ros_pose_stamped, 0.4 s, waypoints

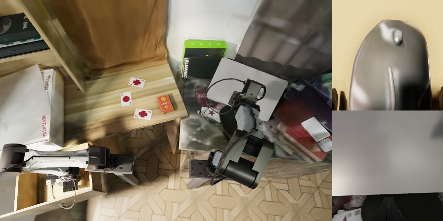R 313 -357 105, 62 -29 -73, -41 -91 1, 0. L -59 497 -214, -11 44 -89, 96 29 3, 95. Camera -153 -23 848, 46 2 -89, 6 -100 1
right_pose: {position: {x: 0.3133, y: -0.3568, z: 0.1055}, orientation: {x: 0.909, y: -0.195, z: 0.360, w: 0.082}}
right_gripper: {position: 0.0000}
left_pose: {position: {x: -0.0587, y: 0.4967, z: -0.2144}, orientation: {x: -0.575, y: -0.784, z: -0.150, w: 0.180}}
left_gripper: {position: 0.0951}

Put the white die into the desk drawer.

right_pose: {position: {x: 0.3132, y: -0.3568, z: 0.1053}, orientation: {x: 0.909, y: -0.195, z: 0.360, w: 0.082}}
left_pose: {position: {x: -0.0613, y: 0.4888, z: -0.0577}, orientation: {x: -0.575, y: -0.787, z: -0.133, w: 0.180}}
left_gripper: {position: 0.0961}
